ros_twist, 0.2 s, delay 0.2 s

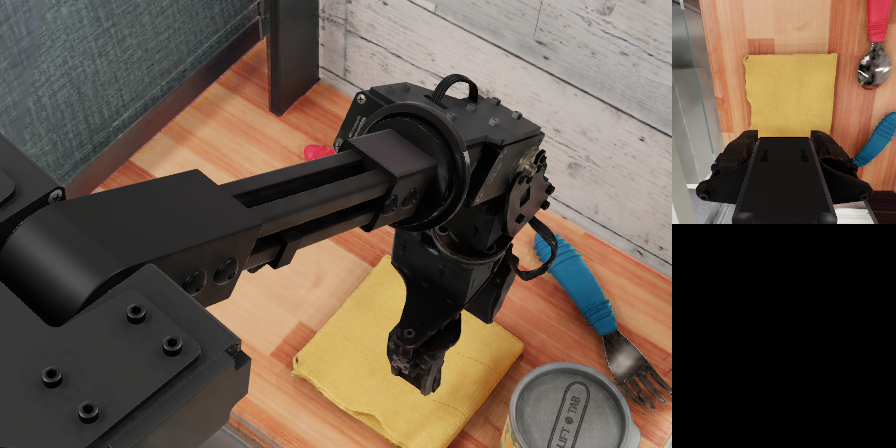R 279 -21 69, -7 0 -100, 100 1 -7, 49. Camera 14 -155 601, 44 36 -82, 63 -78 0

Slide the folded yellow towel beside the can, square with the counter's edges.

twist: {linear: {x: 0.001, y: -0.002, z: -0.002}, angular: {x: 0.01, y: 0.02, z: 0.00}}
gripper: {position: 0.049}
